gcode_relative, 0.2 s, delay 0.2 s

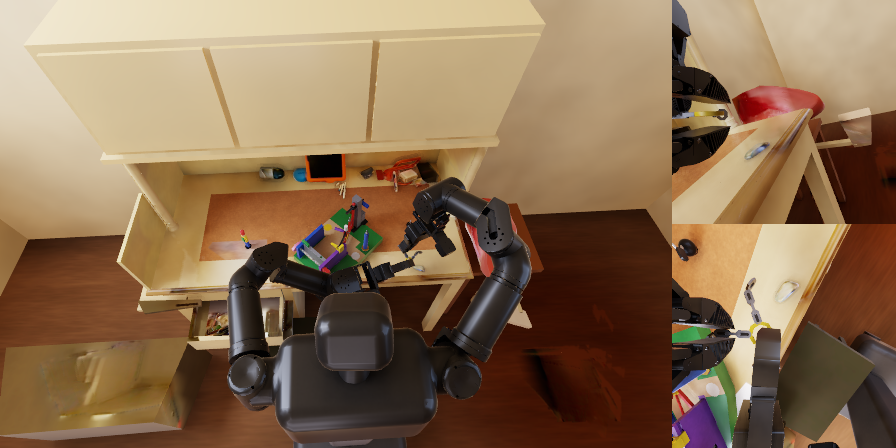R 471 -231 114, 0 26 -96, -47 85 23, 9. L 422 -243 85, 38 -89 -26, 24 37 -90, 26. Camera -165 36 1249, 55 -2 -83, -5 -100 -1

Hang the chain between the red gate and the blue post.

T1 G91 G1 X0.0 Y0.0 Z0.0 A0.0 B0.0 C0.0 S0.0
T2 G91 G1 X0.8 Y0.1 Z-0.3 A0.0 B0.0 C0.0 S26.8
